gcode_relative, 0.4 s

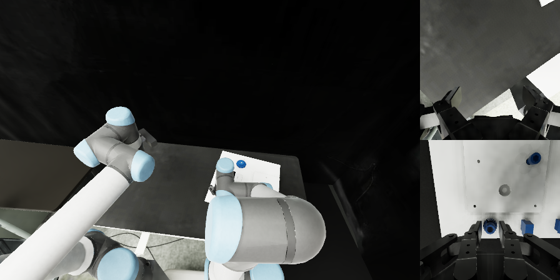R 359 -109 38, 0 0 -100, -27 -96 0, 26. L 336 247 307, 3 0 -100, -68 -74 -2, 85. Camera -127 -43 964, 70 1 -71, 3 -100 3

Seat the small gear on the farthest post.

T1 G91 G1 X0.4 Y0.1 Z9.3 A0.0 B0.0 C0.0 S0.3
